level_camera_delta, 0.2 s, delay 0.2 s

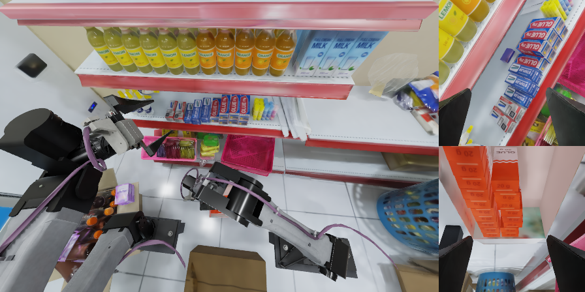R -30 780 109, 11 99 1, -2 -1 100, 86. L -170 295 239, 78 7 62, 45 64 -63, 86. Camera 976, -4 89 46, 100 4 0

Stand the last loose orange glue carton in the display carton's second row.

done
